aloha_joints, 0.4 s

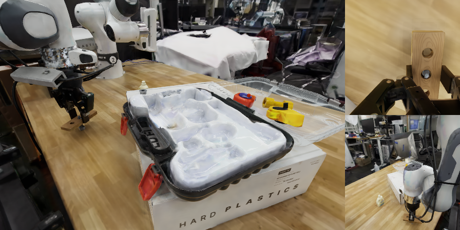R joints 21 18 3 -152 -2 170 4, 377 167 46, 0 0 -100, -35 94 0, 40. Camera 196 -368 330, 67 55 -50, 64 -77 0
[0.359, 0.316, 0.046, -2.650, -0.042, 2.974, 0.063, 0.47]

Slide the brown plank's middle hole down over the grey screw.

[0.357, 0.301, 0.047, -2.660, -0.041, 2.967, 0.062, 0.01]
